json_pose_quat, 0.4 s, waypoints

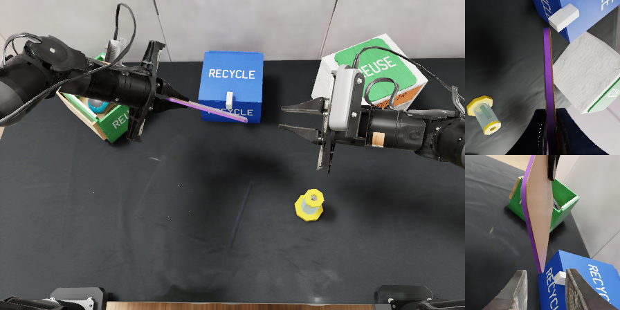R 313 -83 222, 32 90 -28, 86 -15 48, 24. L 357 106 217, 24 -67 -70, 78 -29 55, 4. Camera -1 -5 718, 44 3 -90, 0 -100 -3
{"right": {"position": [0.313, -0.083, 0.222], "rotation": [0.206, -0.510, -0.618, -0.562], "gripper": 0.024}, "left": {"position": [0.357, 0.106, 0.217], "rotation": [0.379, 0.801, 0.458, -0.067], "gripper": 0.004}}

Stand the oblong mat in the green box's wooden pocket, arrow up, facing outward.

{"right": {"position": [0.309, -0.083, 0.222], "rotation": [0.212, -0.508, -0.617, -0.562], "gripper": 0.025}, "left": {"position": [0.376, 0.211, 0.246], "rotation": [0.209, 0.877, 0.414, 0.128], "gripper": 0.000}}
